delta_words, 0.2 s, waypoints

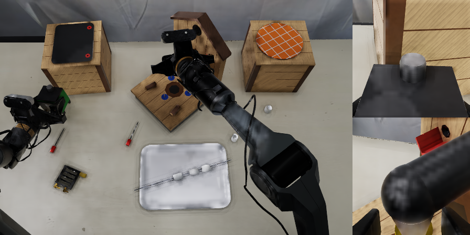R 0 663 513, -17 67 73, 98 1 22, 47. L -385 766 443, 21 36 91, 98 -9 -19, 64. Camera 852, -1 89 45, 100 1 0

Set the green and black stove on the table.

R right 2 down 9 near 1 tipnear 2 tipright 1 open 1 L left 40 up 17 away 12 tipaway 5 ccw 1 tipleft 1 close 10
